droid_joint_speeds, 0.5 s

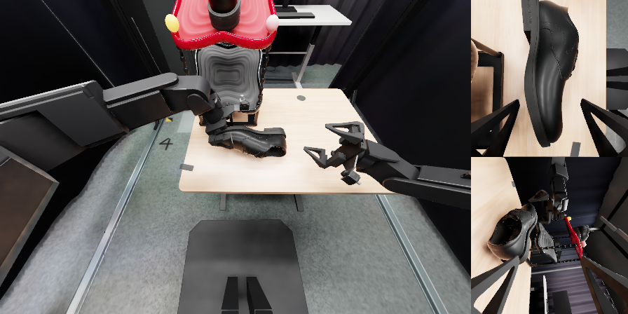R joints -47 70 95 -102 21 -44 -29, 458 -213 143, 39 91 11, 2 -12 99, 99. L joints 66 -34 -78 95 71 -30 -65, 518 45 98, -1 -44 -90, -100 -1 2, 99. Torso joints 140. Base. Camera 218 27 449, 51 0 -86, -1 -100 0

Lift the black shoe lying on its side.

[0.00, 0.00, 0.00, 0.00, 0.00, 0.00, 0.00, 0.00, -0.06, 0.06, -0.03, -0.05, -0.09, 0.02, 0.05, 0.00, 0.000, 0.000, 0.000, 0.000]
